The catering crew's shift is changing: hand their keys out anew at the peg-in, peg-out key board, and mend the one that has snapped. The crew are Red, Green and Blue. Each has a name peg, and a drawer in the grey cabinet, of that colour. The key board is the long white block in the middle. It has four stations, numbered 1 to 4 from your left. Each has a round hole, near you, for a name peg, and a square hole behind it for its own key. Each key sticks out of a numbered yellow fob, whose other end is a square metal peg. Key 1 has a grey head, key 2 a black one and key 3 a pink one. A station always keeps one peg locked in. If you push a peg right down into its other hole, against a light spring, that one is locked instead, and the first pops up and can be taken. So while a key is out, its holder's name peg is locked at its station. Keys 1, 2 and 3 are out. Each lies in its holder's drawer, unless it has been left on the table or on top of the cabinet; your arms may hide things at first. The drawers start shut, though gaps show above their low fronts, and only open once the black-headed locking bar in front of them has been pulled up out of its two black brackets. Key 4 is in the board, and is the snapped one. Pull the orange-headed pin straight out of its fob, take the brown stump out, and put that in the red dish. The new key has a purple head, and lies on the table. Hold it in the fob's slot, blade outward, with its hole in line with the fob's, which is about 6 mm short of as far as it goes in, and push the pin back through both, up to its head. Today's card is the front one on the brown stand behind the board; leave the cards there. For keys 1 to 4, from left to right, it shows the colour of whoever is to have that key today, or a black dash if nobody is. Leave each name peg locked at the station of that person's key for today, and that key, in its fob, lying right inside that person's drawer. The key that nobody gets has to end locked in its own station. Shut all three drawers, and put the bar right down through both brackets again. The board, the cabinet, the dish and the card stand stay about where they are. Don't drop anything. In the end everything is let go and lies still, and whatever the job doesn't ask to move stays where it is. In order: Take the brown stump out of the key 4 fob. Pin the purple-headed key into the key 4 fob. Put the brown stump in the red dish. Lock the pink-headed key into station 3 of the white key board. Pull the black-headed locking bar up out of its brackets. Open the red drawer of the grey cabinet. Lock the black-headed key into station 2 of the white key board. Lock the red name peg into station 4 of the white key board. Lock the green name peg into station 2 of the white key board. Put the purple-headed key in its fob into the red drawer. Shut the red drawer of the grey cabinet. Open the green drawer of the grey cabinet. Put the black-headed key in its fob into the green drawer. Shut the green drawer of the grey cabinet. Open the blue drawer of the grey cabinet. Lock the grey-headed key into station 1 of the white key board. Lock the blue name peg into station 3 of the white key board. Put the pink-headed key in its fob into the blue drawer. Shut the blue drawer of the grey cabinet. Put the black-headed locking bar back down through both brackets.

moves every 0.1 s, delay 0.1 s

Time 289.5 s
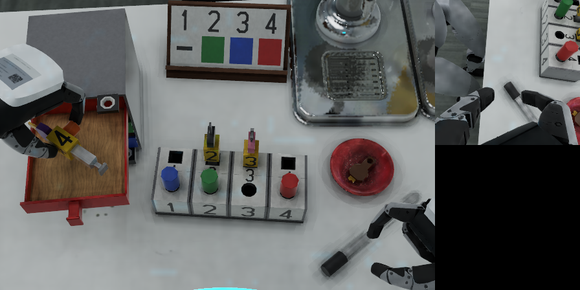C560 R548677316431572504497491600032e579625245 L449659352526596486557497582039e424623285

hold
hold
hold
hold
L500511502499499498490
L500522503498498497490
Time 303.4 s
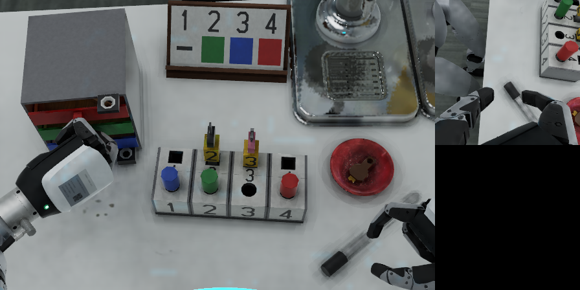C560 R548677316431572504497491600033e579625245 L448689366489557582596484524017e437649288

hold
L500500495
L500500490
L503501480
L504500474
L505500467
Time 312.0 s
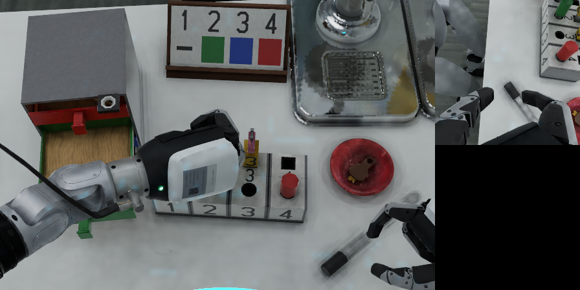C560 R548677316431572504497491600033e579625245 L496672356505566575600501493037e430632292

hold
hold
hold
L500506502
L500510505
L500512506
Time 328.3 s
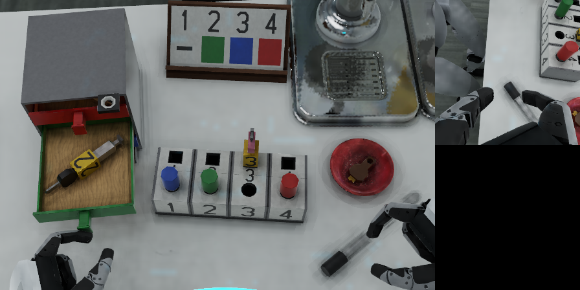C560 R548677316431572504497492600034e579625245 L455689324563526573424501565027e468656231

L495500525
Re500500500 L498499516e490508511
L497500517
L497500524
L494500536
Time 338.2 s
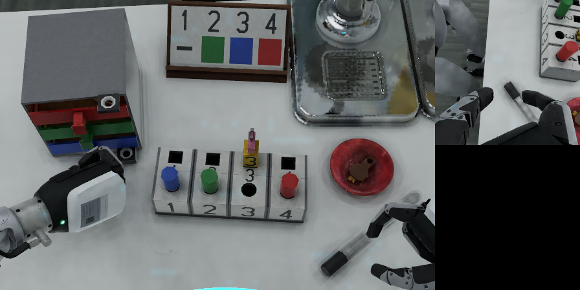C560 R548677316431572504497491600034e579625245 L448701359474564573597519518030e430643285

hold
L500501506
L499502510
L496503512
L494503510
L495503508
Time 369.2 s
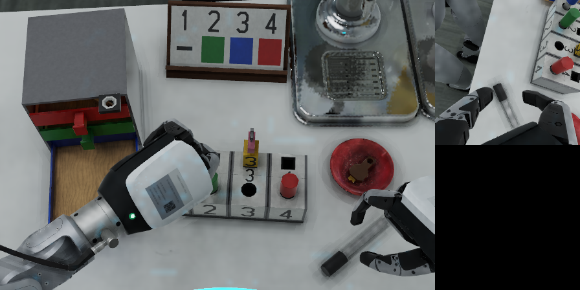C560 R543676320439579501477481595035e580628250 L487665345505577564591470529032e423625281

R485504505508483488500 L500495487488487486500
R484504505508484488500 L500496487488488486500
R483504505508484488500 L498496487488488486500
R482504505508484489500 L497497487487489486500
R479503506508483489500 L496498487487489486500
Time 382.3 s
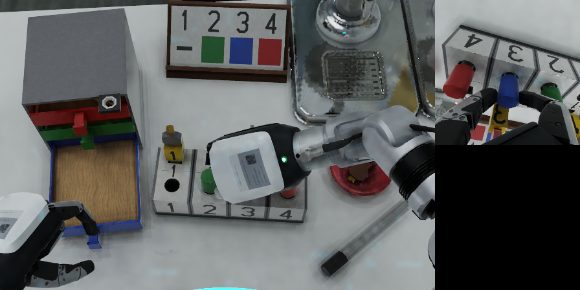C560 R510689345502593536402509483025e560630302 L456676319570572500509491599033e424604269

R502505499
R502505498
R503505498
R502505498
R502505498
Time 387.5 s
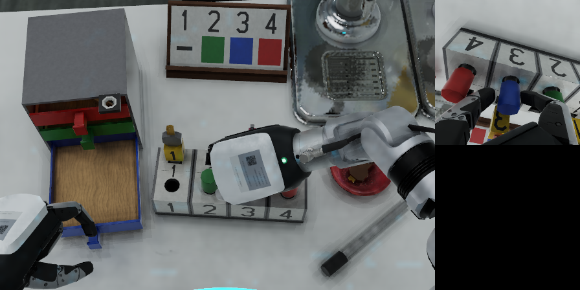C560 R510689345503594535402510483030e560630302 L456676319570572500508492599033e423610257

R500478477
R500478473
R482486478495503505500 Le499495508
R466493484492508508500 Le499494510
R466499491492509507500 L500499502
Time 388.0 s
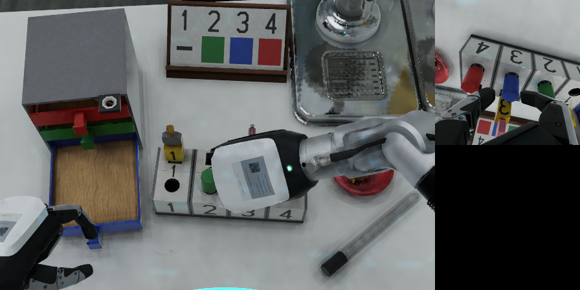C560 R509682338503594534401509487030e566628298 L456677317569572498509494599033e423609259

R470497494492512509500 L504507510508503504500
R471498495491515510500 L508523509511508509500
R473497493489517512500 L509534505512510514500
R478496493489517512500 L505533503513509515500
R486496494490517512500 L505525504514509515500
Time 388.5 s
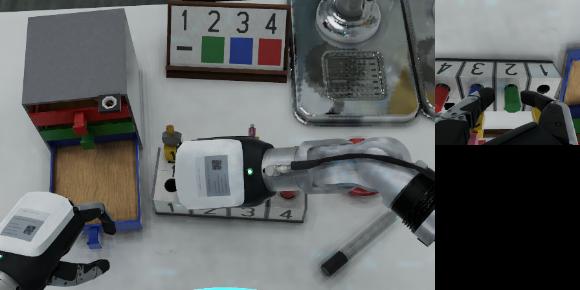C560 R496682336497597522400495507030e564635298 L460683321563578501521482596033e422611273

R489496494490516512500 L507519505514510515500e501521515
R493495493490516512500 L509513507515510515496e500519505
R497495494490517512500 L514508509516512513500
R499495493490517512500 L518503512517513513500
R501495493491516512500 L517503508516513513500
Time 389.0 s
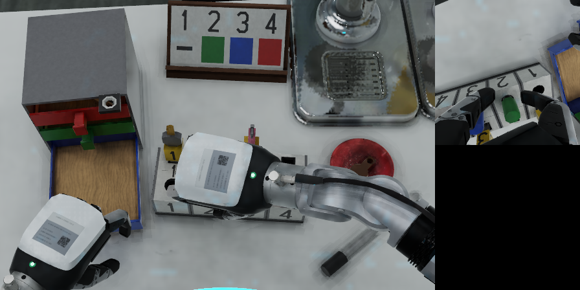C560 R493681333484598510408482535030e567642291 L464691324545589510541469586033e423619282

R503495493491516511500 L516504506515512513500
R506495493491516511500e507514475 L518503505514513512500
R508494493491516511500e507513474 L518501505514512512500e502515503
R511495493491516511500 L518500505514512512500e502514502
R512494493492515511500 L520498505514512512500
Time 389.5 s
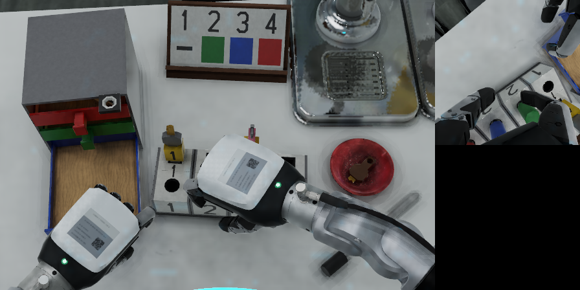C560 R496681331470595501425476561030e570647280 L469692328529593523562463570033e425624287

R515495492491516511500 L522494508515513512500
R517494491491516512500 L521494506515513512500
R519493490492515512500 L522495504514513512500
R522493490492515512500 L522494504514513512500
R524493490492515511500 L522493505514513512500e504506506
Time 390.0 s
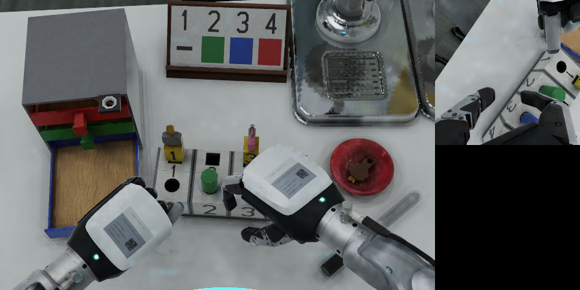C560 R506680328455589497449476583030e574646267 L477690334516590540580465548033e428626291

R528494489492515511500 L523492505513513512500e503505504
R531493489492515512500 L525489506514514511500
R533494489492514511500 L527486507513513510500
R533492489493513511500 L525488505512512509500
R526493491496510508500 L519493500508509506500
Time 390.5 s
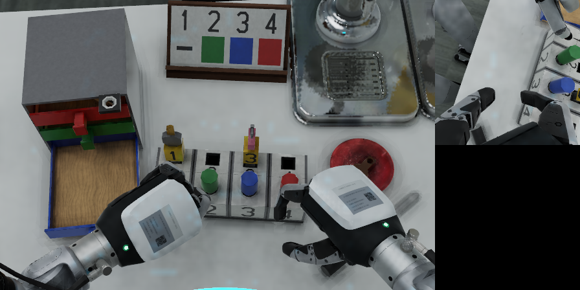C560 R521679323441580499476484596030e578638254 L484685339506583556593475526033e431625295

R529494493497509507500 L518494499506508504500e499504498
R532496491496508506500 L518493501506507504500e497503496
R538498489495508506500 L523490502507509504500
R524497493497505505500e498493487 L520493500505507502500
R524497493498503504500e498495490 L520492501505507502500
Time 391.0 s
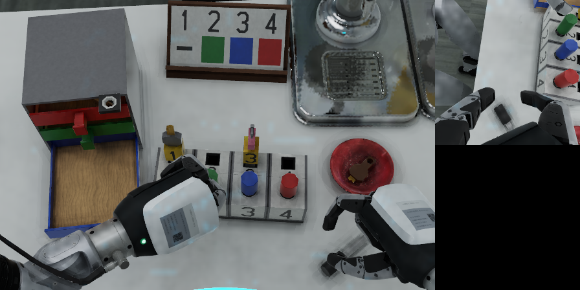C560 R536678319433575503492489599030e579629246 L489682342503577564597484515033e432623297

R530498490498503503500 L522489503506508503500
R539502485496503502500 L525486505508510505500
R526501489497502502500 L519492501505507503500e501501501
R512501493 L523490503505507504500e503500503
R502502494 L530483508507509505500
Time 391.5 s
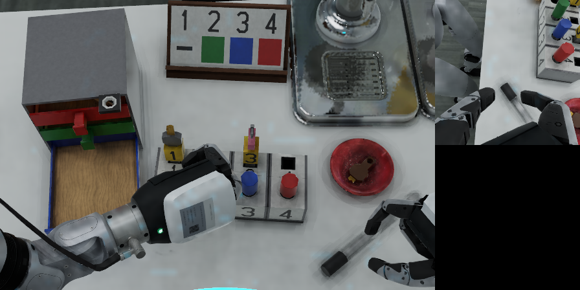C560 R548676317431572505497490599030e578627244 L494678345501571571599492506033e434620299

R500503494 L534478511508510505500
R500503495 L532479510505508503500
R500504494 L529482509503505502500
R499503496 L527484509502504500500
R500502497 L523487507501503499500
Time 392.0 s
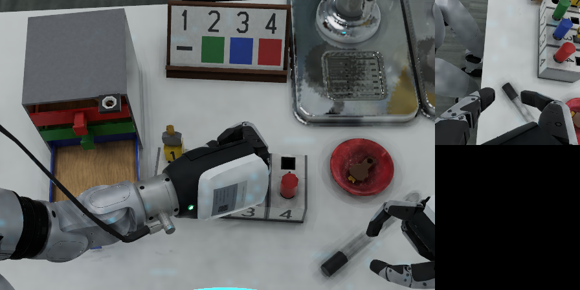C560 R548677316431572505497491600030e578627244 L505669351502563578600502495033e439615303

R500501498 L517491504500503498500
R500501498 L512499503500502497500
L510505503500502497500
L510506503500501496500
L510504503500501496500
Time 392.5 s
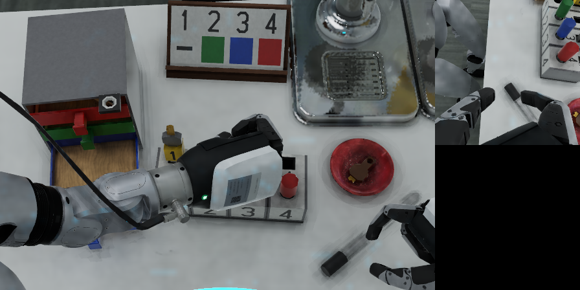C560 R548677316430572504497492600030e578627243 L508669353502562578600505494033e442615305

L510503502500502495500
L510503503500502495500
L509504503500501495500
L510502502500501495500
L509499500500501495500
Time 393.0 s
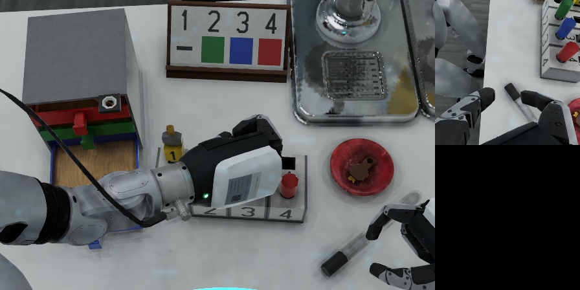C560 R548677316430572504497492600030e578627243 L508672355502562578600505494033e443617306

L509497499499501495500
L510497498499501495500
L510497498499501495500
L510497497500501496500
L507497498500501497500
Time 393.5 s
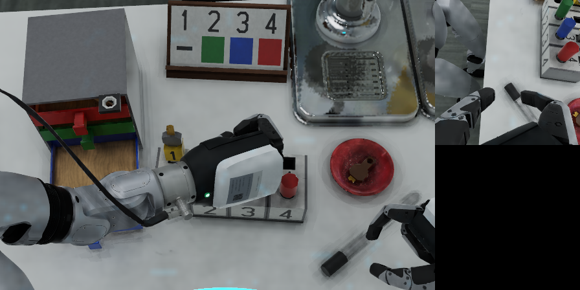C560 R548677316430572504497492600030e578627243 L509673355503563578600503494033e443618306

L504498499
L503499499
L502499499
hold
hold
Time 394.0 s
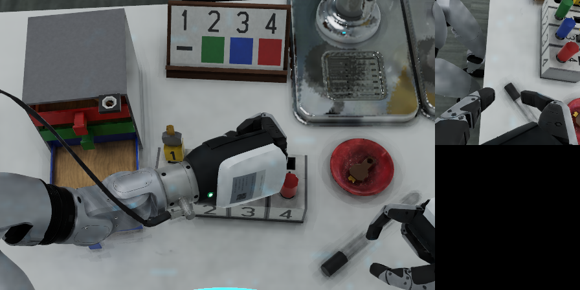C560 R548677316430572504497492600031e578627243 L510672355504563578600501493033e444619307

hold
L500506503
L500510506
L500511507
L499508508
L499507507
L499504505
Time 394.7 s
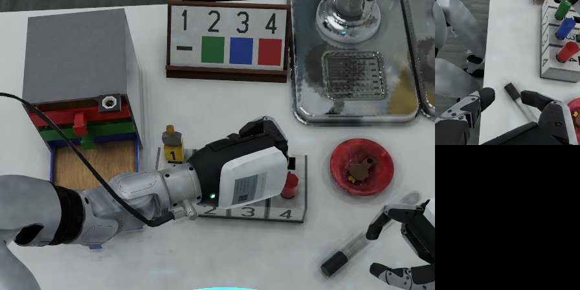C560 R548677316430572504497492600031e578627243 L511676356505563578600501492033e445622307

L498504505
L499505505
L499507505
L499504505
L498502503
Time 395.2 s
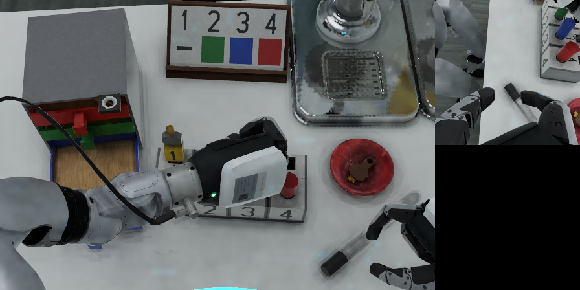C560 R548677316430572504497492600031e578627243 L511678358505563578600501492033e446625308

L499500502
L499500501500500500468
L499500501500500500468
L499500501499500500495
L499500500499500500495
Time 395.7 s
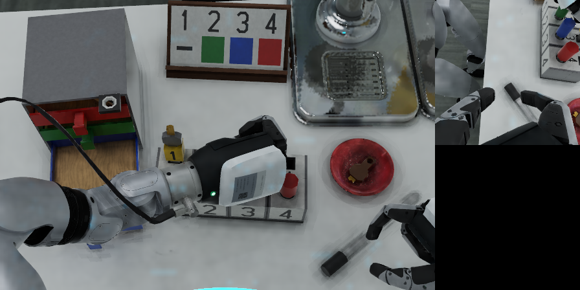C560 R548677316430572504497492600031e578627243 L511679359505562578600501492010e447625308

L499500500500500500495
hold
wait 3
L500498501500500500509
L500496501
L501490501
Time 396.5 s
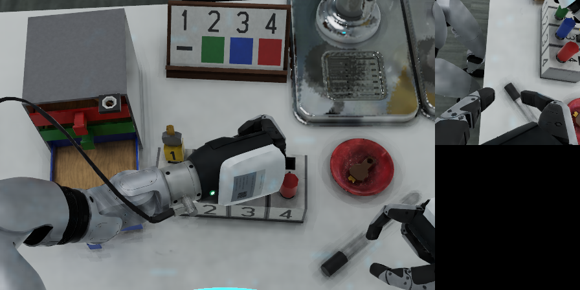C560 R548677316430572504497492600031e578627243 L511679359505563578600501492010e446624308

L500484502
L500478502
L500474502
L500471500
L500470499
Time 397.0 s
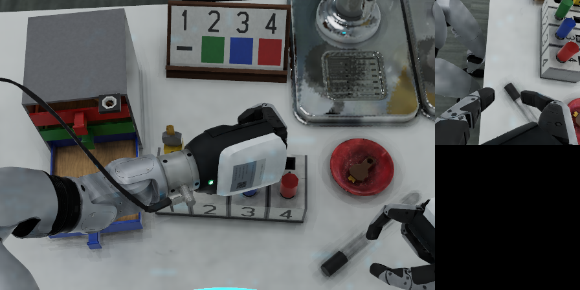C560 R548677316430572504497492600031e578627243 L510671359505562578600502492010e444618307

L495459496497495494490
L491449494494491489495
L488448491492488486495
L488452490492487485495
L488463489491487484495
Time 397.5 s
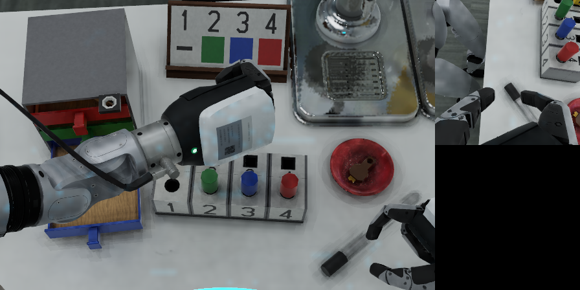C560 R548677316430572504497492600031e578627243 L504650360501565576599490507010e437607300

L488469490492487484495
L486476492492487484495
L486478494493487484495
L485484495494486484495
L484488495494486484495
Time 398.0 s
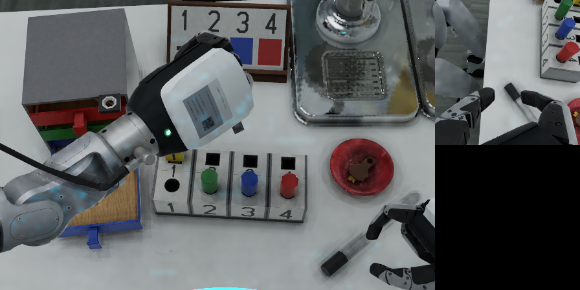C560 R548677316430572504497492600031e578627243 L497638357501575566591471531010e431604291

L483493494494485484495
L482496495494485484495
L482500495494485484495
L482501496494485484495
L481503496495485484495
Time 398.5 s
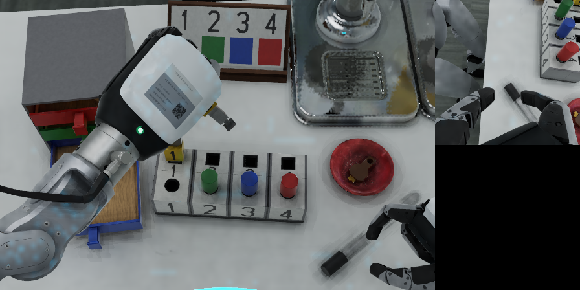C560 R548677316430572504497492600031e578627243 L488637355504582557572458555010e428606288

L481503496495485485495
L481503495495485485495
L481502496495485484495
L481504495495485484495
L482503496496485485495
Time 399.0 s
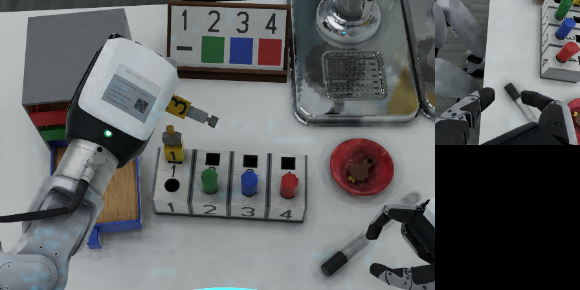C560 R548677316430572504497492600031e578627243 L478642353509588548544454577010e427610288

L486490498501486485495
L487479501504487485495
L484484501503486485495
L482490499501485485495
L482494498500485485495
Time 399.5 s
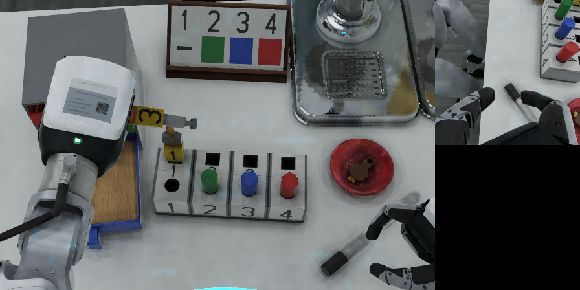C560 R548677316430572504497492600031e578627243 L470646351517590540514457589010e425623286

L480500497498485485495
L480505497497485485495
L481508496497485485495e502517499
L480513496497484485495e502527494
L479515497497484485495
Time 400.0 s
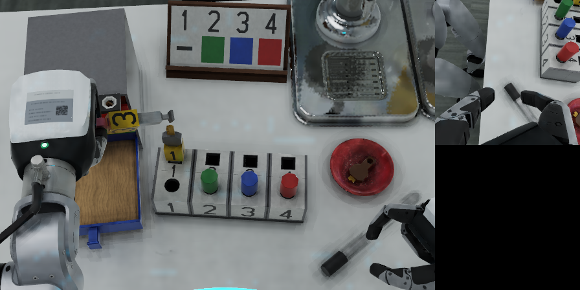C560 R548677316430572504497492600031e578627243 L461651349528589535483468593010e426629287

L478514500499484486495
L478519499499484486495
L479524499499486488495
L480527500499487490495
L484524501500490492495
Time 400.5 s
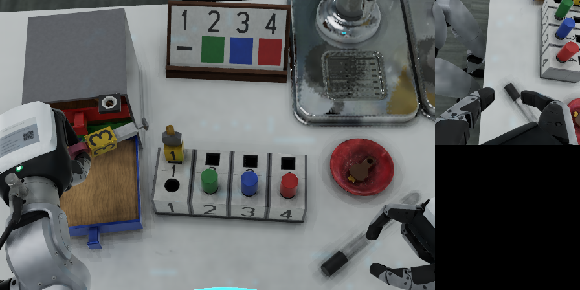C560 R548677316430572504497492600031e578627243 L452664347539585535455484588010e429643281

L487526501500491493495e516532478
L487528500499492494495
L486527500499492495495
L489516501501495498495
L493514501501497499495e513514487
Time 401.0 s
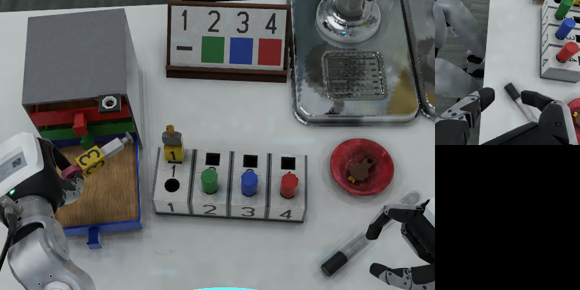C560 R548677316430572504497492600031e578627243 L447679347545582537441496580010e435655272

L495514501501498499495
L496515500500498499495
L496510500501498500495
L498509500
L500508499501500500495
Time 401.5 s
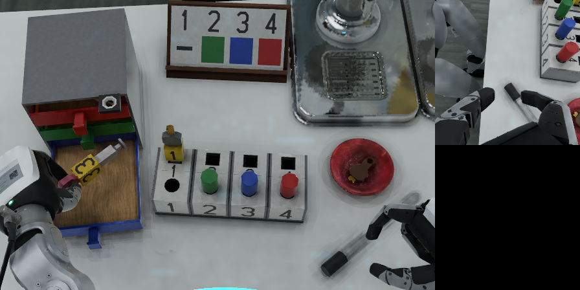C560 R548677316430572504497492600031e578627243 L444686347546580539436500577010e440660268

L500506500
L501505500501500500495
L501505500
L501505499500500500495
L502502499
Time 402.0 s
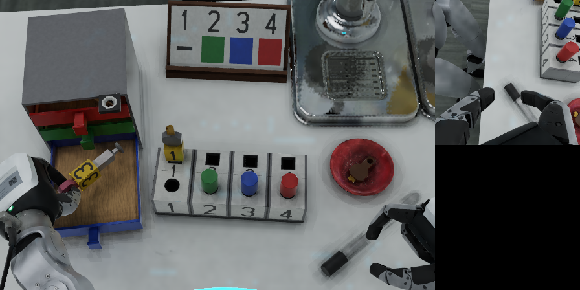C560 R548677316430572504497492600031e578627243 L443690347547579539434502575010e441661266

L503500500
L504498500
L504497500502502501495
L504496501502502502495
L505496501502503502495
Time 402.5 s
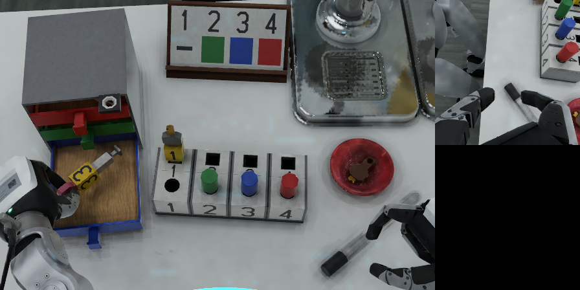C560 R548677316430572504497492600031e578627243 L443691346547579539433503574010e442661266

L504496500502502502495
L503497500
L501498501
hold
hold
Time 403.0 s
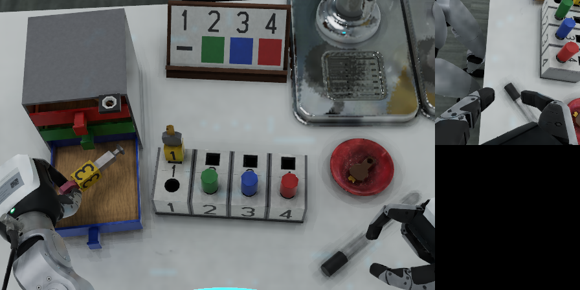C560 R548677316430572504497492600031e578627243 L443690346546579540434501575010e442661266

hold
hold
L502508504499495500495
L505514509499491499495
L503513507498491500495
L496514503498498501495
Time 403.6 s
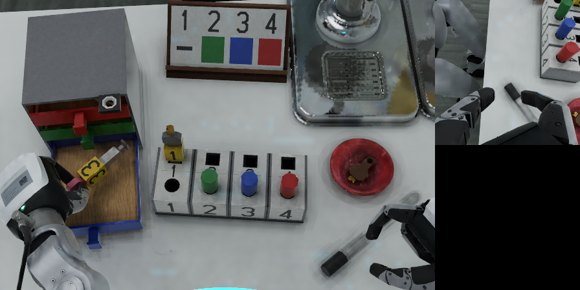C560 R548677316430572504497492600031e578627243 L445692348546579542431501573010e445663268

L494513502499505501495
L498511503500506499495
L499509503500506499495
L497507503501505499495
L497508501500506499495
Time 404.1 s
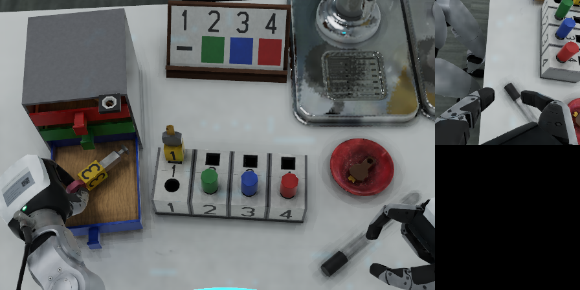C560 R548677316430572504497492600031e578627243 L444697350545580539434501575010e445663267

L497507501500505499495
L498507501500503499495
L500508501
L499507500
L500504500
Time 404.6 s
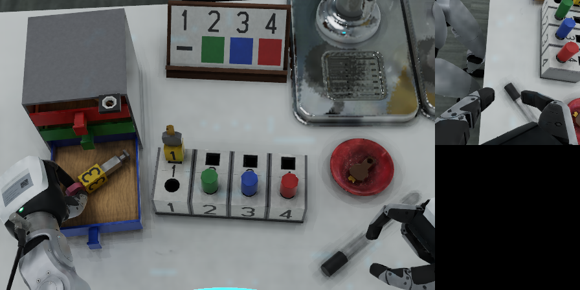C560 R548677316430572504497492600031e578627243 L443700350547580537438500579010e444663266

L500502499
L500501500500500498523
L500501500500500498523
L500501500500500499513
L500501499499499499505
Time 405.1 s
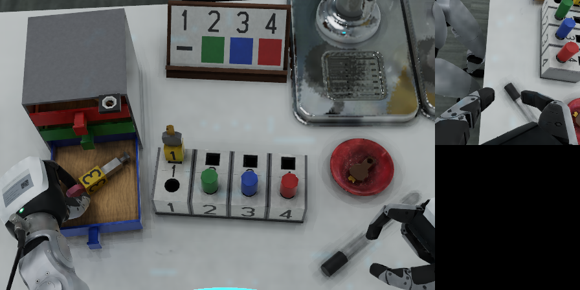C560 R548677316430572504497492600031e578627243 L443701350548579537439500579020e445663265

hold
hold
hold
hold
hold
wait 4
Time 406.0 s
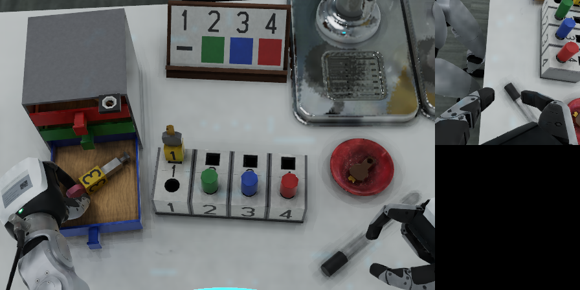C560 R548677316430572504497492600031e578627243 L443701350548579537438501578021e445663266

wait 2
L499491500
L499481500
L499474499
L498473498
L495473496
L493473495
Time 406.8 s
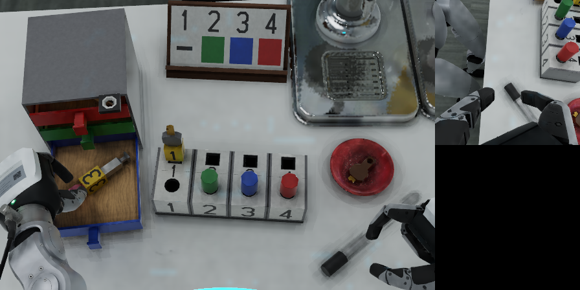C560 R548677316430572504497492600031e578627243 L443693350549579536439502579021e441661266

L503481485502503506505
L514489475503507510505
L514494477503507511505
L513494482504509513506
L511494484505511516505
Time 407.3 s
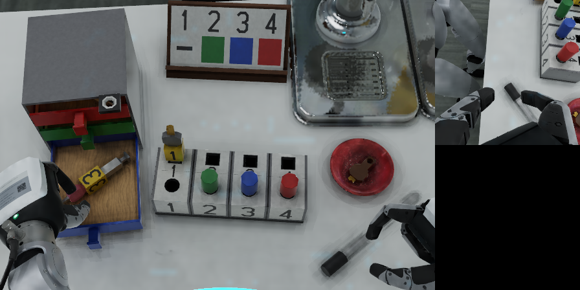C560 R548677316430572504497492600031e578627243 L447687342545583533446496584023e438658260

L511496482505513519506
L512496484505514520505
L511496486505514520506e492488485
L509497486505514519505e491487486
L508499487505514519500
